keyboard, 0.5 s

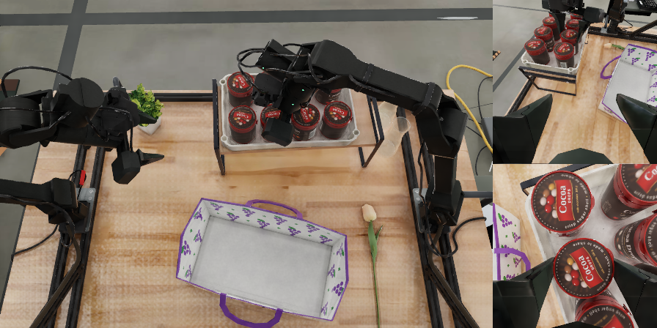R 54 811 478, -32 94 9, 27 0 96, 66. L -195 719 377, 73 65 20, 27 0 -96, 81. Camera 1025, -1 91 41, 100 1 0

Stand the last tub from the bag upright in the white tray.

R> d1 r3 z8
